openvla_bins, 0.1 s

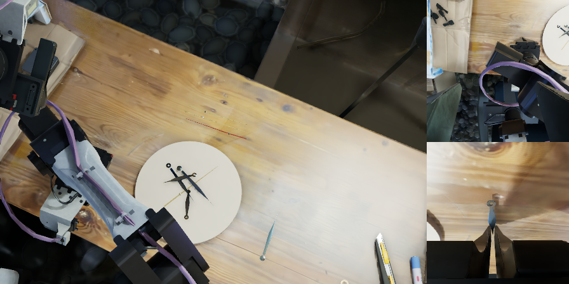R -210 45 1148, 3 29 96, -94 -33 13, 4. L -281 -76 864, 15 -13 98, 94 31 -10, 87. Camera 1111, 0 -35 -94

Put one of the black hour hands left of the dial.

128 128 128 128 128 128 2 128 128 128 128 128 128 255
